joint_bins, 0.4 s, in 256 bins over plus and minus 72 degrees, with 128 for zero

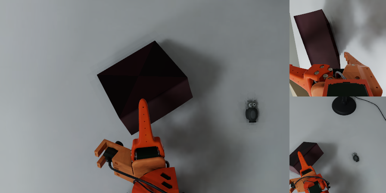R joints -7 -98 85 60 3, 153 20 78, 67 9 -74, -73 -10 -68, 96. Camera 190 33 606, 2 -2 -100, 2 -100 2

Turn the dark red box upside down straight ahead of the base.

128 130 130 128 128 255
